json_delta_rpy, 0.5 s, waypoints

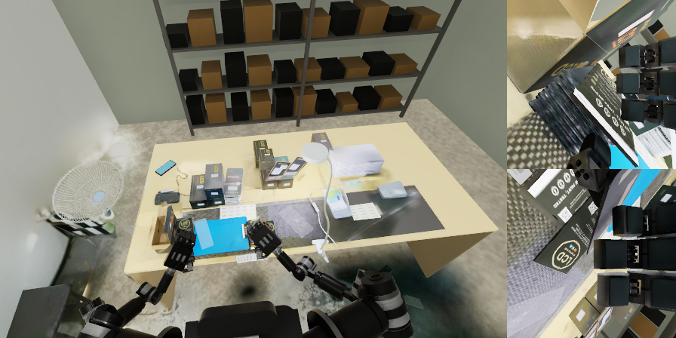R 510 -80 96, 57 -11 -81, -82 0 -58, 0, tips -110 -76 122, -89 -84 103, -55 -88 105, -34 -107 99. L 521 299 68, 71 19 -68, 67 9 73, 36, tips -109 65 132, -106 109 128, -80 126 130, -57 145 124. Camera -127 -38 1317, 68 -4 -73, -10 -99 -3

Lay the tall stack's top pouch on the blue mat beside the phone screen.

{"right": {"position": {"x": 63.5, "y": 101.0, "z": -2.4}, "rotation": {"roll": -1.9, "pitch": 7.9, "yaw": 4.5}, "thumb": {"thumb_x": 0.0, "thumb_y": 0.1, "thumb_z": 0.1}, "index": {"index_x": -0.5, "index_y": -0.7, "index_z": 0.5}, "middle": {"middle_x": 0.1, "middle_y": 0.1, "middle_z": -0.1}, "ring": {"ring_x": 0.2, "ring_y": 0.3, "ring_z": -0.2}}, "left": {"position": {"x": 2.0, "y": -12.3, "z": 3.5}, "rotation": {"roll": -0.1, "pitch": 0.1, "yaw": 0.0}, "grip": 0.08, "thumb": {"thumb_x": 0.5, "thumb_y": 6.2, "thumb_z": -5.1}, "index": {"index_x": 12.2, "index_y": -17.0, "index_z": -14.5}, "middle": {"middle_x": 16.2, "middle_y": -23.0, "middle_z": -13.2}, "ring": {"ring_x": 15.5, "ring_y": -23.7, "ring_z": -13.0}}}
